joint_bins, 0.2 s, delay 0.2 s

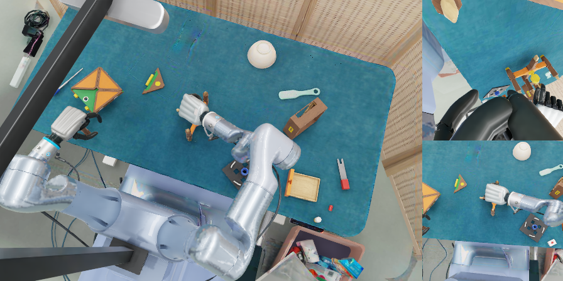R joints 79 -86 -7 -79 -84 40 -38, 420 8 113, 18 -1 -98, 3 100 0, 31, tips -22 89 119, -41 114 146, -39 76 93, -50 75 74, -64 75 60. L joints 10 -74 -5 -96 108 77 8, 236 293 152, 25 -67 -70, 93 -5 38, 33, tips 12 93 123, 34 117 149, 30 72 85, 43 79 70, 57 75 56. Camera 7 -193 1224, 28 10 -95, 34 -94 0

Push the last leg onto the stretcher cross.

128 128 128 128 128 128 128 88 128 128 129 128 128 128 128 128 128 128 128 128 128 128 128 140 128 129 129 117 132 112 93 128 128 128 128 128 128 128 128 128 128 128 128 128 128 128
